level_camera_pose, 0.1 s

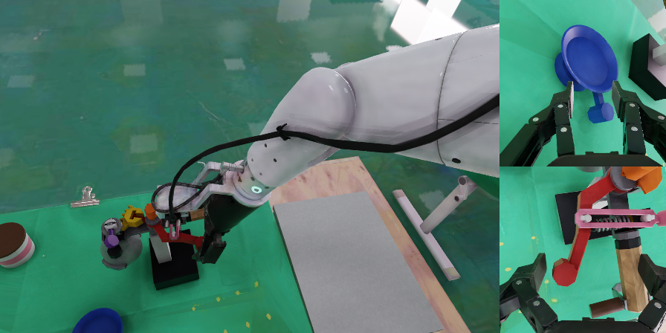R -65 556 303, -39 91 16, -10 -21 97, 96. L -235 701 96, -14 52 84, 62 -62 48, 43. Camera 763, 6 75 65, 100 -7 0
R484639326461591516490479597096 L441675274486552584562438548043

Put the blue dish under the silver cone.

L444675272484551584573448545042
